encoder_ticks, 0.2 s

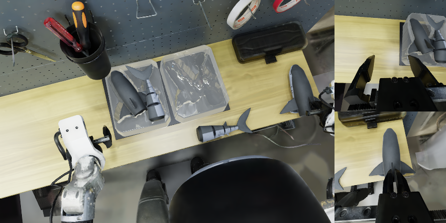R joints -14 -42 -18 48 17 13 34, 208 -394 70, 62 -6 -79, -9 -100 0, 5. L joints -8 33 -3 -14 -46 44 23, 270 212 127, 67 5 -74, 6 -100 -2, 74. Camera 126 47 839, 21 -5 -98, -24 -97 0
1888,1575,1838,2598,2239,2200,2436,5,1957,2424,2011,1883,1527,2545,2311,74

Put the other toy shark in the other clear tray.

1889,1576,1838,2597,2239,2200,2435,0,1957,2424,2011,1883,1527,2545,2311,75
